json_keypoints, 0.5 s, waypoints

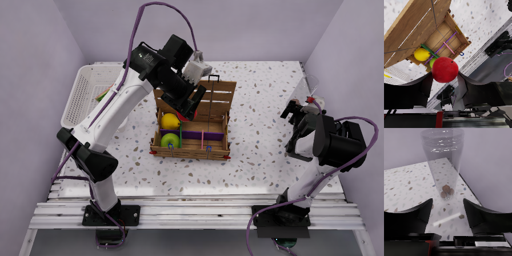R 419 -444 71, 94 -33 -13, -33 -94 -2, 86. L 281 38 269, 22 -41 -88, -72 -68 14, 64. Camera -118 14 850, 50 0 -87, 0 -100 0
{"right": {"points": [306.4, -404.2, 86.4, 436.4, -393.7, 71.8, 400.8, -493.9, 69.7]}, "left": {"points": [254.3, 87.5, 374.6, 250.8, 9.3, 274.3, 311.2, 66.9, 262.7]}}

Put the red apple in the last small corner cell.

{"right": {"points": [306.3, -404.1, 86.6, 436.4, -393.2, 71.8, 400.5, -494.2, 69.7]}, "left": {"points": [248.8, 16.4, 308.1, 246.2, -68.3, 216.8, 291.7, -23.5, 198.2]}}
